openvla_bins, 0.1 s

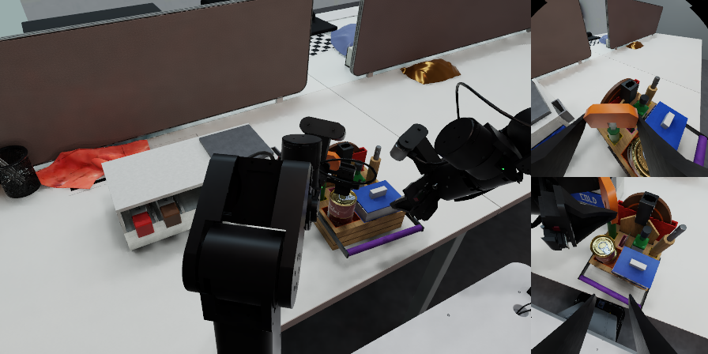R 250 39 693, -47 30 83, 67 -48 56, 45. L 114 -27 768, 35 -30 89, 92 26 -28, 69. Camera 631, 0 -76 -65

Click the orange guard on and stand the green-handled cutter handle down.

128 128 128 128 128 128 134 128 129 129 128 128 128 81
